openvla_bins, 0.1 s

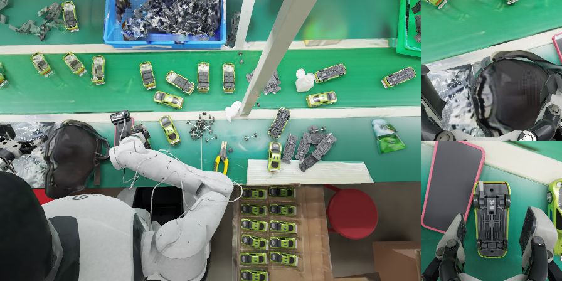R -310 -32 1030, -16 -33 93, 94 -33 5, 71. L -668 -33 900, 20 -69 69, 97 24 -4, 120. Camera 1092, 0 -15 -99

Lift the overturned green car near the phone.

128 128 128 128 128 128 150 128 128 128 128 128 128 255
